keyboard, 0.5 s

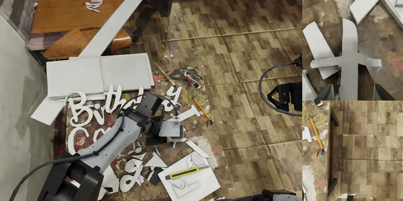R 368 488 253, -10 88 47, 98 1 17, 98. L 59 752 208, 56 83 -4, -4 -2 -100, 34. Camera 800, 0 90 43, 100 0 0

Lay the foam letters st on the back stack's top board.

L> d2 f13 w1 x1
